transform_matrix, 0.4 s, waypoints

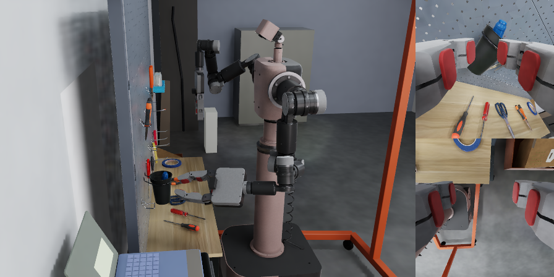R 341 -420 277, 1 0 -100, 0 -100 0, 105. L 492 450 254, 90 -41 -14, -26 -77 58, 42. Camera 524 1838 958, -10 -93 -34, -99 10 0
right matrix: 1.000 -0.003 0.011 0.341 -0.003 -1.000 0.003 -0.420 0.011 -0.003 -1.000 0.277; gripper: 0.105
left matrix: 0.352 -0.259 0.899 0.492 0.487 -0.770 -0.412 0.450 0.800 0.583 -0.145 0.254; gripper: 0.042

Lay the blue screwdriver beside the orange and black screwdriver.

right gripper: 0.106
left matrix: 0.060 -0.537 0.842 0.513 0.205 -0.819 -0.537 0.442 0.977 0.204 0.061 0.293
